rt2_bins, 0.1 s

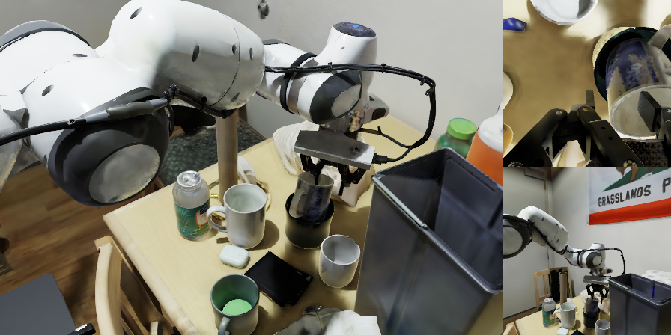R 740 46 144, 0 1 -100, -54 84 1, 44. Camera 208 -417 782, 44 62 -65, 81 -58 0

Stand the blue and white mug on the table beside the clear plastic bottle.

0 128 128 128 129 127 128 121
